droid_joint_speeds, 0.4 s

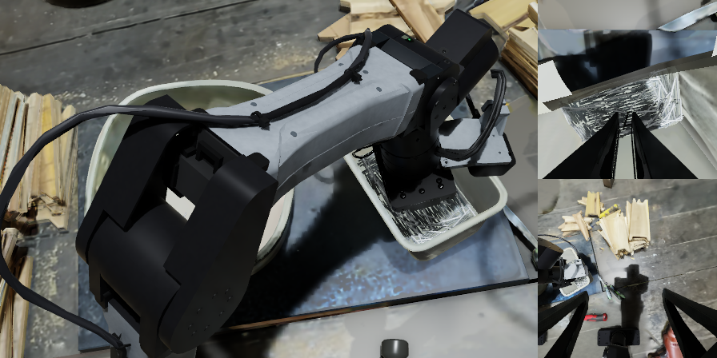R joints -13 75 95 -82 -7 -12, 272 -268 316, 48 2 -88, 2 -100 -1, 98. L joints -39 118 87 -55 3 37, 305 -29 38, 2 -8 -100, -97 -25 0, 18. Camera 0 0 719, 42 19 -89, 7 -98 -17

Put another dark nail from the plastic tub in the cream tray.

[0.00, 0.00, 0.00, 0.00, 0.00, 0.00, 0.00, 0.00, 0.00, 0.00, 0.00, 0.00, 0.00, 0.81]
